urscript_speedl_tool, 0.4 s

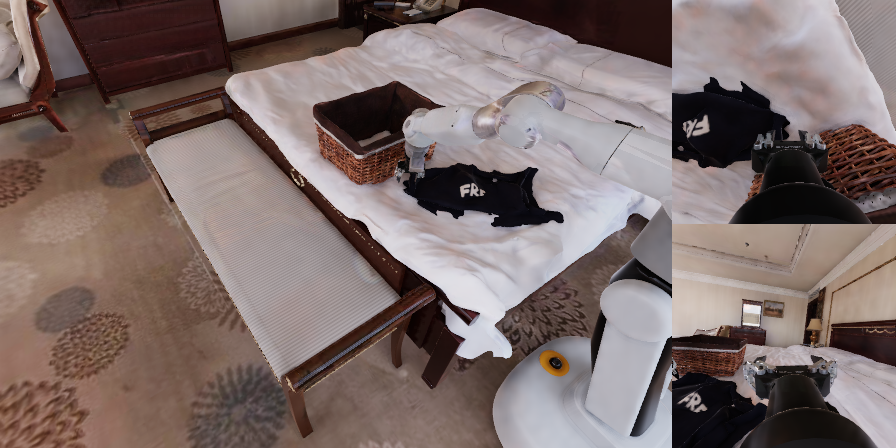R 852 607 1005, -43 -3 90, 90 -10 43, 101. L 257 832 998, 4 94 34, -100 0 10, 55. Camera 884, 0 73 69, 100 0 0

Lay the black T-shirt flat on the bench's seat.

speedl(in_tool([0.000, 0.000, 0.000, 0.00, 0.00, 0.00]), a=5) # right
rq_move(0) # right
speedl(in_tool([-0.007, 0.009, 0.028, 0.01, -0.08, 0.02]), a=5) # left
rq_move(116) # left
